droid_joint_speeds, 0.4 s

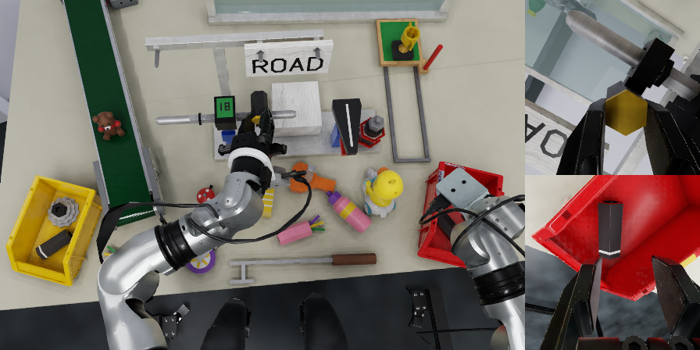R joints -54 -87 44 -2 18 71 65, 261 -338 96, 19 -13 -97, 58 -79 22, 38. L joints -76 36 -60 -3 75 9 -57, 426 14 185, 93 -16 -32, -2 87 -50, 24. Camera 138 14 821, 28 0 -96, -2 -100 0

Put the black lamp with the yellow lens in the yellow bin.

[0.00, 0.00, 0.00, 0.00, 0.00, 0.00, 0.00, 0.53, -0.16, -0.42, -0.09, 0.32, 0.08, 0.08, -0.11, 0.83]
